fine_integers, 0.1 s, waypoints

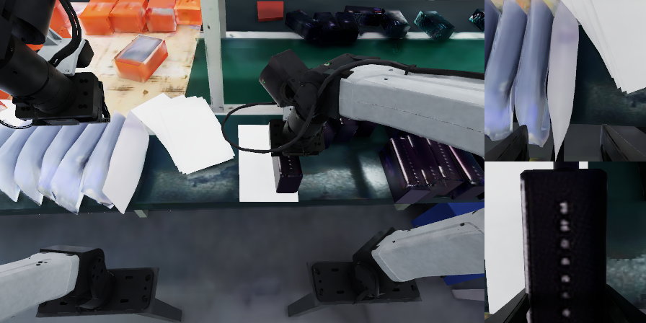R 253 -125 107, 30 0 -95, -1 -100 -1, 46. L 239 244 233, 42 3 -91, 5 -100 0, 50. Camera -83 -3 549, 57 -4 -82, -4 -100 2
25292,-12463,10705,-30980,163,-4803,4635,23863,24350,23254,-30526,-746,-6711,4952

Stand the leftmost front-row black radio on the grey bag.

28885,-10097,9205,-31045,287,-5211,0,23891,24350,23323,-30538,-716,-6705,5012
